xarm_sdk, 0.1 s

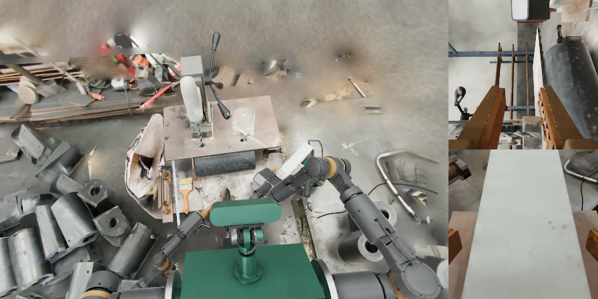R 477 -226 135, 52 -56 -64, -74 -67 -1, 72. L 331 105 225, 67 -74 0, 0 1 -100, 18. Camera 35 44 1333, 45 -1 -89, -7 -100 -2
right.set_servo_cartesian([477.4, -225.8, 134.7, -179.2, -50.2, -48.2])
right.set_gripper_position(850)
left.set_servo_cartesian([330.5, 105.2, 224.6, -90.2, 0.5, -137.9])
left.set_gripper_position(215)

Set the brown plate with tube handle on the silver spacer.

right.set_servo_cartesian([470.1, -217.1, 178.6, -179.3, -50.2, -48.2])
left.set_servo_cartesian([330.5, 105.2, 224.5, -90.2, 0.5, -137.9])
left.set_gripper_position(207)
